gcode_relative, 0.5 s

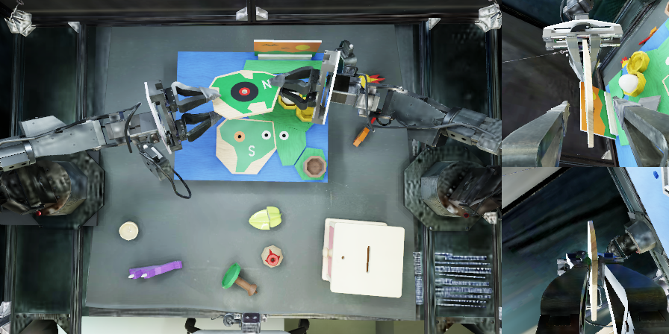R 197 -46 226, 23 96 -14, -50 -1 -87, 5. L 151 63 250, 22 -97 -12, -51 -1 -86, 40. Camera 6 -14 861, 5 2 -100, 0 -100 -2

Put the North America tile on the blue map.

T1 G91 G1 X0.0 Y0.0 Z0.0 A0.0 B0.0 C0.0 S0.0
T2 G91 G1 X0.9 Y-6.6 Z-1.2 A0.0 B0.0 C0.0 S40.1
